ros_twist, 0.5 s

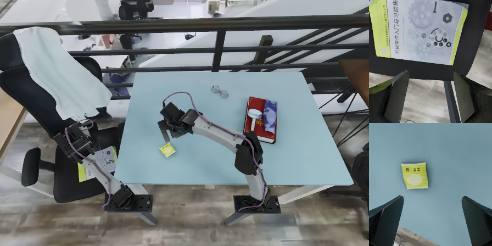R 296 91 146, 44 30 -85, 49 -87 -5, 86. L 314 604 -99, 36 17 -92, 45 -89 1, 66. Camera -181 30 974, 55 1 -84, 1 -100 -1

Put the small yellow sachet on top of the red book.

right_twist: {linear: {x: -0.015, y: 0.061, z: -0.005}, angular: {x: 0.01, y: 0.00, z: 0.11}}
right_gripper: {position: 0.087}
left_twist: {linear: {x: 0.019, y: 0.050, z: -0.112}, angular: {x: 0.00, y: 0.00, z: -0.03}}
left_gripper: {position: 0.065}
